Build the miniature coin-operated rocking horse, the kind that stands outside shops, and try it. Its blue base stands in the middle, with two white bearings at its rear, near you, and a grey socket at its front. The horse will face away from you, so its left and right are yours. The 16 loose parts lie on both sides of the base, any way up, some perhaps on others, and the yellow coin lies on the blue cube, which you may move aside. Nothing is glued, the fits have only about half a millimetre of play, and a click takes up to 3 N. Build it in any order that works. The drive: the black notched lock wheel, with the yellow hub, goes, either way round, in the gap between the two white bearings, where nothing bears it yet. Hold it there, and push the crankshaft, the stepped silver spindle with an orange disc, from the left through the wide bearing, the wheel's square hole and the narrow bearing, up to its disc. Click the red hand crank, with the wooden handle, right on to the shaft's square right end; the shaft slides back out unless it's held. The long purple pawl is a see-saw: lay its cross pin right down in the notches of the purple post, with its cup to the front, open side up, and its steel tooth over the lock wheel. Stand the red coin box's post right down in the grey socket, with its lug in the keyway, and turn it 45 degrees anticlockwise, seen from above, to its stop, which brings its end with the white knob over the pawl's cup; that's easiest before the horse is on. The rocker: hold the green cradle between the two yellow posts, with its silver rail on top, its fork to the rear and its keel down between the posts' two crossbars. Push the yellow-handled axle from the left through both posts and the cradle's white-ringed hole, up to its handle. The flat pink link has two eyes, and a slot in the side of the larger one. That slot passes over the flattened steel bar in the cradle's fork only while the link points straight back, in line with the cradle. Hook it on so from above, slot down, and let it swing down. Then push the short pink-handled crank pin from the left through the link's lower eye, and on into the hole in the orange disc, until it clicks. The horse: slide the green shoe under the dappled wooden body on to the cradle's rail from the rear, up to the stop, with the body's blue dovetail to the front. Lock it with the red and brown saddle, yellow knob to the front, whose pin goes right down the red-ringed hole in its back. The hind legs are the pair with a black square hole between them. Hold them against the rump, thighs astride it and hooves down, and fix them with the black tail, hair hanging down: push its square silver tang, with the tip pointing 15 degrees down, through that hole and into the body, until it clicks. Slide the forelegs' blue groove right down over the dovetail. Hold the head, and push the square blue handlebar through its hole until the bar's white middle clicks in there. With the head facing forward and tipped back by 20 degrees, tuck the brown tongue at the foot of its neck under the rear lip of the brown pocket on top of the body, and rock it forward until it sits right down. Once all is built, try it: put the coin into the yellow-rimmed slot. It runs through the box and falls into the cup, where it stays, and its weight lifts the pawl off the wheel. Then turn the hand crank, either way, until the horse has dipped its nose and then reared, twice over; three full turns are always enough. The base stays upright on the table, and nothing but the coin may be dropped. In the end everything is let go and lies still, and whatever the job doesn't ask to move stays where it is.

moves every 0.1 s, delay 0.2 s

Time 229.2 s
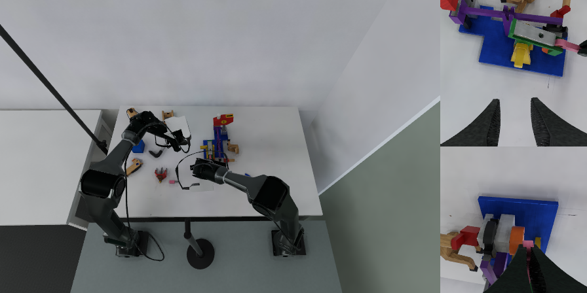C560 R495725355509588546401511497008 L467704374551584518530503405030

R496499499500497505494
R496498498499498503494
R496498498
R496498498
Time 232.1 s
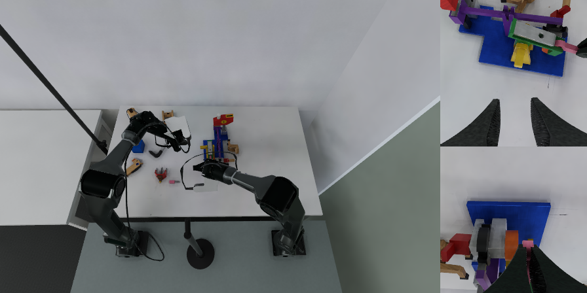C560 R495727355495589546400498493008 L467704374551584518530503405030

R500504502
R500504502
R501504501
R501503501
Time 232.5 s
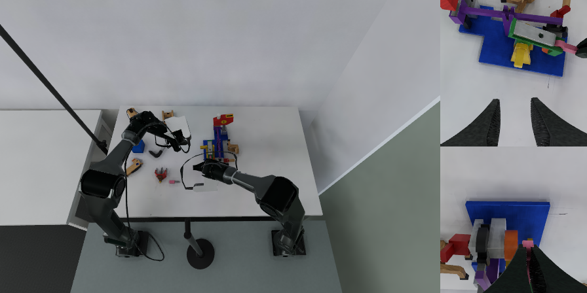C560 R495727355495589546400498494008 L467704374551584518530503405030

R501503501
R501503501
R501503501
R501502501
R501502501
R501502501
R501502501
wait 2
R500498500
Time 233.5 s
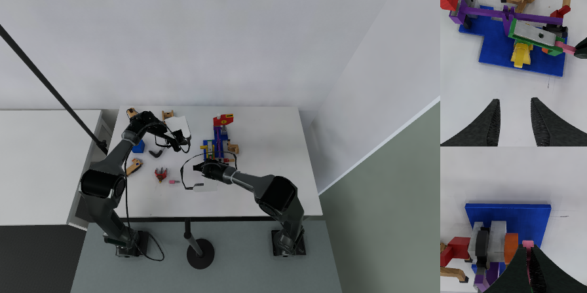C560 R495728356496589546400498494008 L467704374551584518530503405030

R500498500
R500498500
R500498500
R500498500
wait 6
R500502500499500499494
R500505500498501499494
R500507501
R500506500
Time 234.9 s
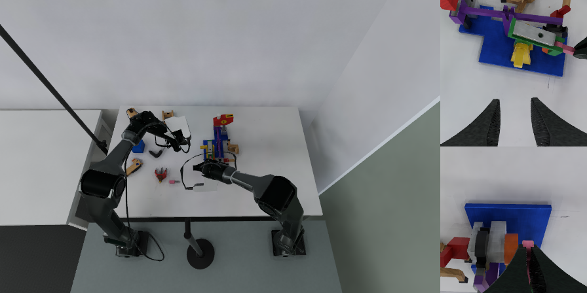C560 R495728356496589546400499494008 L467704374551584518530503405030

R500506500
R500505500
R500505500
R500504500
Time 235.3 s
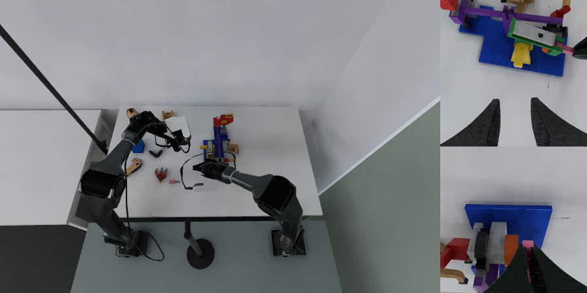C560 R495729356497589545400499494008 L467704374551584518530503405030

R500504500
R500504500
R500503500
hold
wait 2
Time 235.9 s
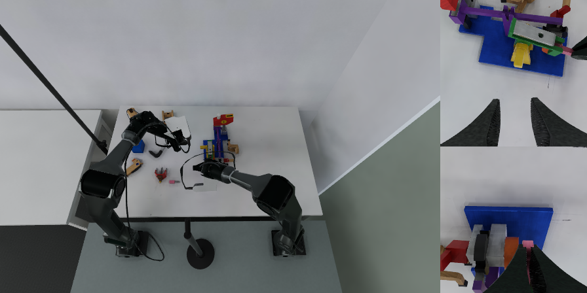C560 R495729356497589545400500494008 L467704374551584518530503405030

hold
R500502500505500501494
R500503501510501501494
R499504501513501502494
R498502501514501502494
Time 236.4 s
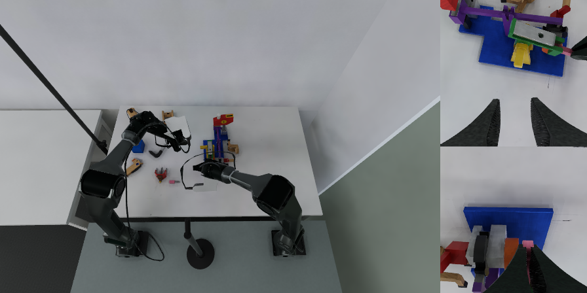C560 R495730356497588548400499495008 L467704374551584518530503405030

R499502501514500502494
R499503501514500501494
R500502502514500501494
R500502502514500500494
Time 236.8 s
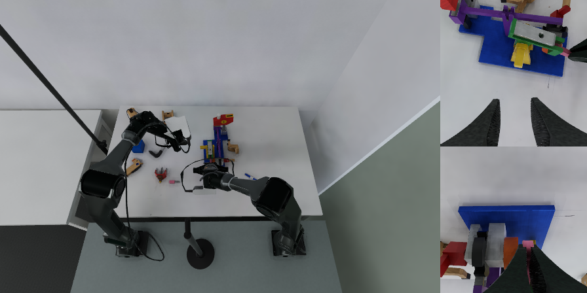C560 R495731357495580560400497497008 L467704374551584518530503405030

R501502503515500499494
R500503503515500499494
R501503504517501499494
R502503504518501498494
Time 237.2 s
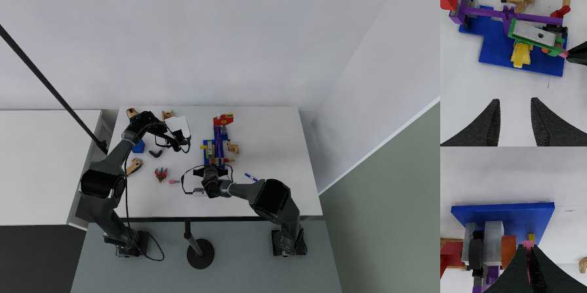C560 R494733357493571570400494497008 L467704374551584518530503405030

R503502503514501498494
R503500503509500497494
R503499501506500497494
R503499501504500497494
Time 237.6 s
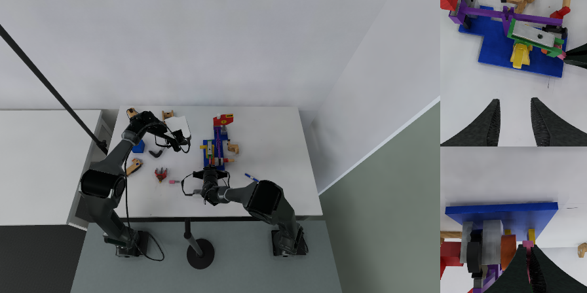C560 R494734358493562578400493497008 L467704374551584518530503405030

R504499501504500497494
R504499501504500496494
R504499501504500497494
R504499501503500497494
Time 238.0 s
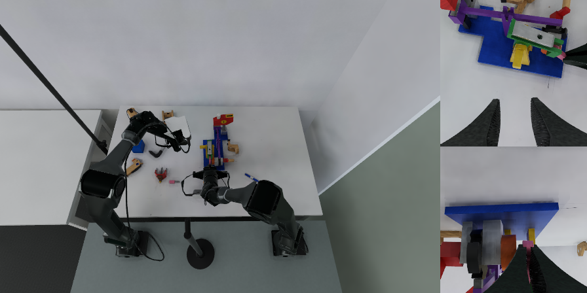C560 R494734358493561579400494497008 L467704374551584518530503405030

R503498501
R502498501
R502498501
R502498501
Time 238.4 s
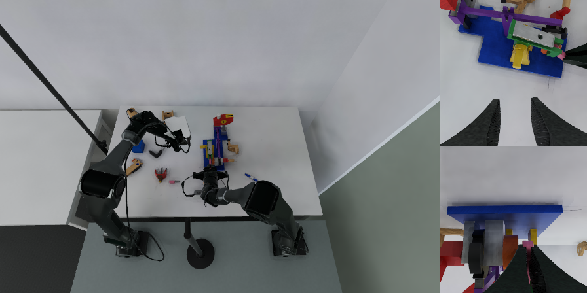C560 R494734358494560580400496496008 L467704374551584518530503405030

R502498501
R502498501
R501498501
R501498501
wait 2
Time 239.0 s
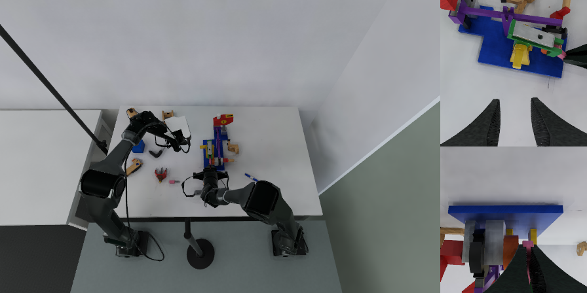C560 R494734358494559580400497495008 L467704374551584518530503405030

hold
R500499500500501501520
R500499500500501501520
R500499501500501501515
hold
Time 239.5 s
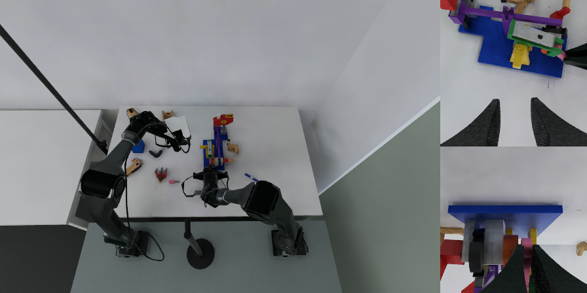C560 R494734358494559580400497495025 L467704374551584518530503405030

hold
hold
hold
hold
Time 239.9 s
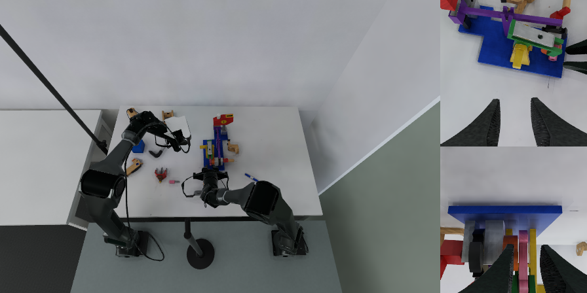C560 R494734358494559580400497496026 L467704374551584518530503405030

hold
hold
hold
hold
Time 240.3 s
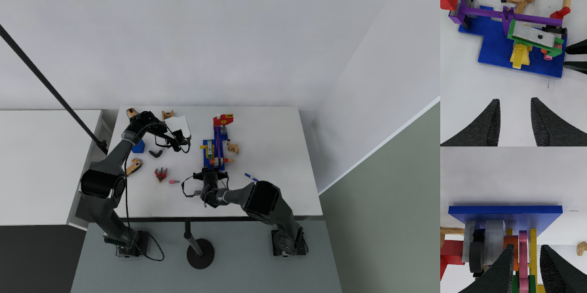C560 R494734358494559580400496496026 L467704374551584518530503405030

hold
hold
hold
hold
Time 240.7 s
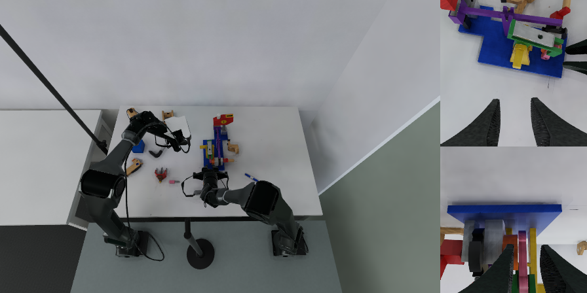C560 R494734358494559580400496496026 L467704374551584518530503405030

hold
hold
hold
hold
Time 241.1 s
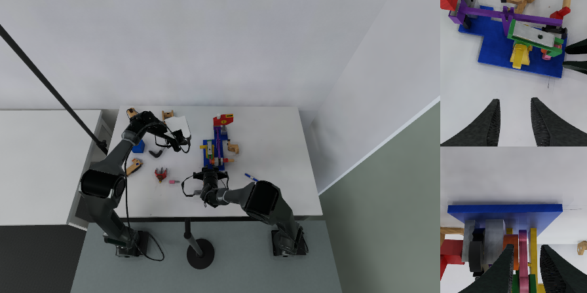C560 R494734358495559580400496496026 L467704374551584518530503405030

hold
hold
hold
hold
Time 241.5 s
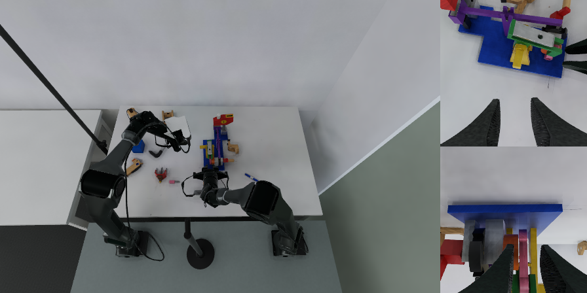C560 R494734358495559580400496496026 L467704374551584518530503405030

hold
hold
hold
hold
hold
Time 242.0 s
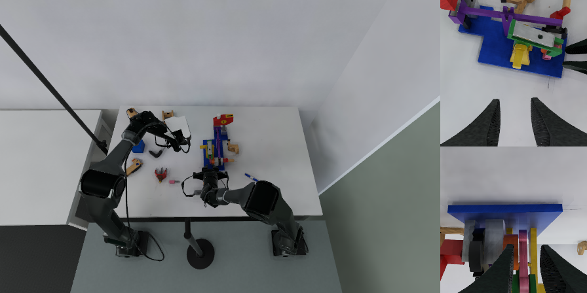C560 R494734358495559580400496496026 L467704374551584518530503405030

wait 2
R501494491
R501488483
R501483476
R502483472
R506479474497502500500
R511474478495505501500
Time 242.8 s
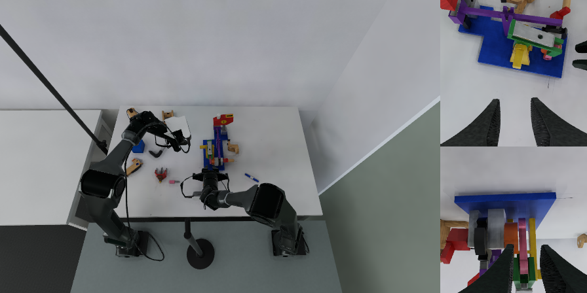C560 R494728353494559581400494498026 L467704374551584518530503405030

R517471490491508505500
R518469500489510508500
R517468507487510511500
R515469509487509513500
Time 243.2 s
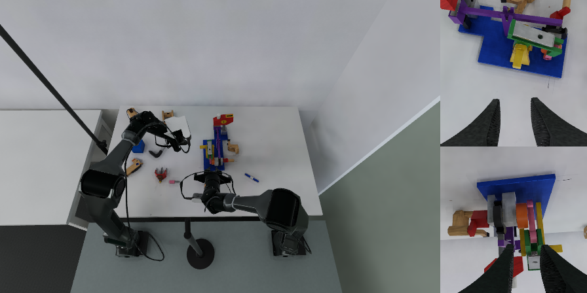C560 R499718349499564577401488509026 L467704374551584518530503405030

R512469507487507515500
R508469506488506517500
R504467504490504520500
R501466503491503521500
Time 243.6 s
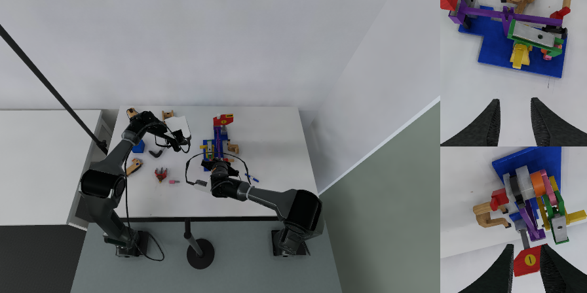C560 R506706352500574567407475527026 L467704374551584518530503405030

R497465503492502523500
R494464503493502524500
R489467504493501525500
R485470505494501525500
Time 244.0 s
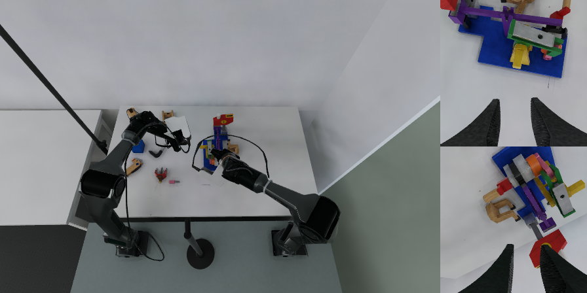C560 R512695351492581558417462541026 L467704374551584518530503405030

R480476507493501525500
R477479509492502525500
R473483512492502525500 L496506488500503506508
R471486514491503526500 L492512475500506513508
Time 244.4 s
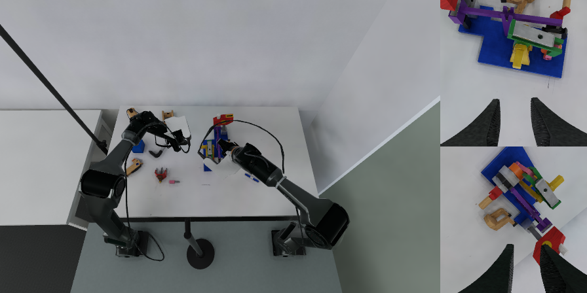C560 R512688350478585549430452552026 L467704374551584518530503405030

R470490517492504524500 L486517467499506517505
R471492519493504522500 L481517465499506518500
R472492520495504521500 L480516469499504516500
R473491522495505521500 L479518470498505515500
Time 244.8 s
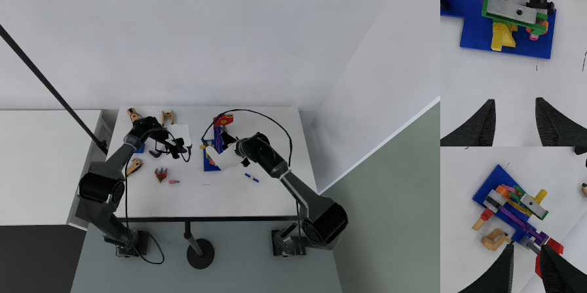C560 R509686351465585538441448562026 L464709364538591513523504403038

R473489523495505521500 L478520470497505515500
R473488523496505521500 L478521471497506515500
R475486524496506521500 L477523471497507516500
R476486524497506521500 L477523473497508516500
